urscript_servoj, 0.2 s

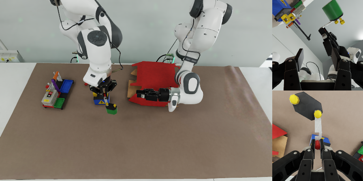R joints 5 11 19 -97 -6 107 9, 571 -178 205, 0 -4 -100, 30 -95 4, 13. L joints -5 24 -17 -114 -98 102 -4, 554 -1 189, -2 -100 6, 81 2 59, 55. Camera 1059 -56 891, -60 5 -80, 3 100 4
servoj([0.0828, 0.1870, 0.3322, -1.6956, -0.1073, 1.8720, 0.1493]) # right
rq_move(217) # right
servoj([-0.0838, 0.4252, -0.2954, -1.9865, -1.7151, 1.7831, -0.0769]) # left
rq_move(96) # left

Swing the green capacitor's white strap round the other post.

servoj([0.0471, 0.1346, 0.3449, -1.7177, -0.0512, 1.8493, -0.1359]) # right
rq_move(254) # right
servoj([-0.1021, 0.3610, -0.3275, -2.0711, -1.8445, 1.8875, -0.2464]) # left
rq_move(85) # left
